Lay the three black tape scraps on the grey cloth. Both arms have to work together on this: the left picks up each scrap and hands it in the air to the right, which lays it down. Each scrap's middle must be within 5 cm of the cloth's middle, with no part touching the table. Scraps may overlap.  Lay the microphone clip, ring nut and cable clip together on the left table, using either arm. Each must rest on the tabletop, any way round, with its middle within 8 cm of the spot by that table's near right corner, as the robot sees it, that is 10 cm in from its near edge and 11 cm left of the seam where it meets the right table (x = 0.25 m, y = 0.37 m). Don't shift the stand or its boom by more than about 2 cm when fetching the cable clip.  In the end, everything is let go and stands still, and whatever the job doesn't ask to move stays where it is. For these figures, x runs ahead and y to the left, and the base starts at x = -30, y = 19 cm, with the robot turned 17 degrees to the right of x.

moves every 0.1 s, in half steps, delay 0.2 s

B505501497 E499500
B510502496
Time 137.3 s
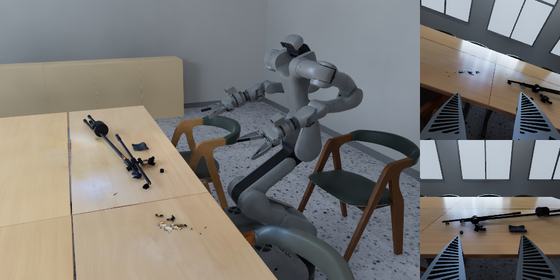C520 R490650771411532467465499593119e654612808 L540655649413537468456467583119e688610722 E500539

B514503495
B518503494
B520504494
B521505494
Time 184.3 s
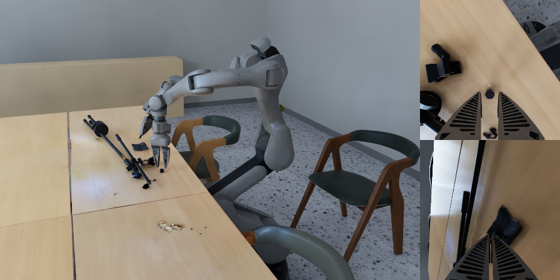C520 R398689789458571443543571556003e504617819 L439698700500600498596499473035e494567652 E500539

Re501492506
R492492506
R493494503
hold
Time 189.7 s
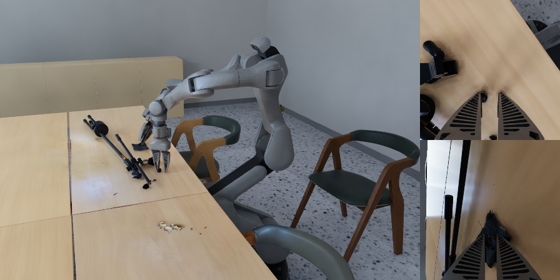C520 R397701791458571444543570556020e497615814 L439704699500600499596500473035e494569653 E500539

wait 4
L500490500
L500478500
L500470500
L500468500
L500478500
L502490500
L503496503
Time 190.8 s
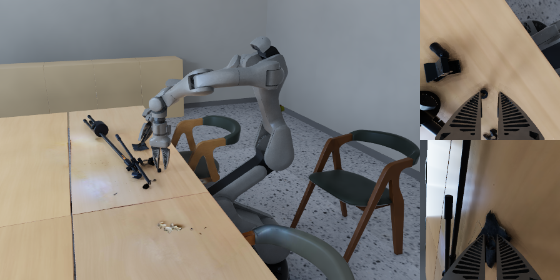C520 R397701791458571444543570556020e497615814 L439700699500600499596500473035e494567652 E500539

L503496503
L501496502
L501498502
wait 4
L493504503
L486510507
L486516509
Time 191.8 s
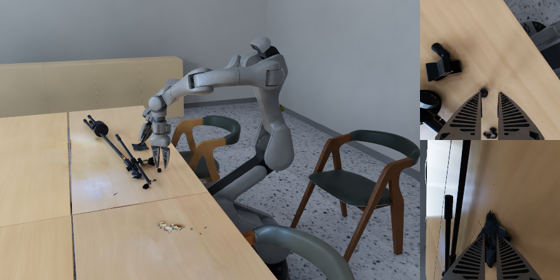C520 R397701791458571444543570556020e497615814 L439699699500600499596500473035e494567652 E500539

L486518507
L491520504
L496524501e499512522
L499516498e500506516
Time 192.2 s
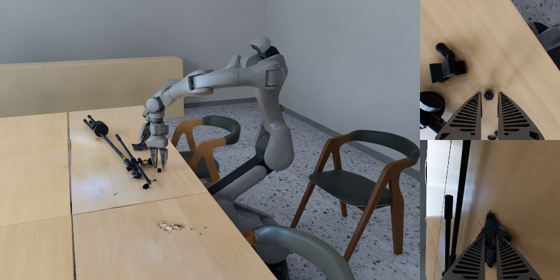C520 R397701791458571444543570556020e497615814 L436701700500600500597500474035e494569655 E500539

L498504501
hold
hold
hold
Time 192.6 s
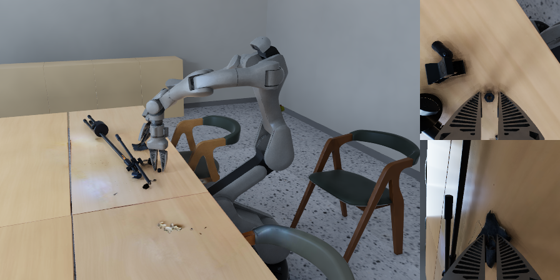C520 R397701791458571444543570556020e497615814 L436703700500600499596499474035e494570657 E500539

L498504501
L500506502
L500508500
L500508500
L500506500498500500495
L500504500498500500495
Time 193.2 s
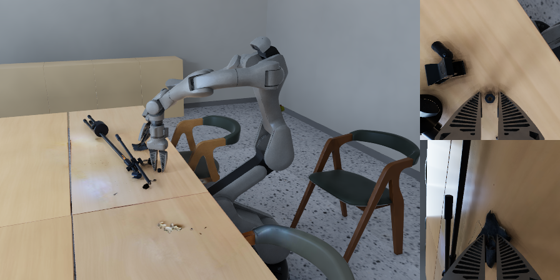C520 R397701791458571444543570556020e497615814 L436704701500600499596500473035e494570658 E500539

L500502498500500500495
L501502496500500500495
L500502498500500500495
L500502500500500500495
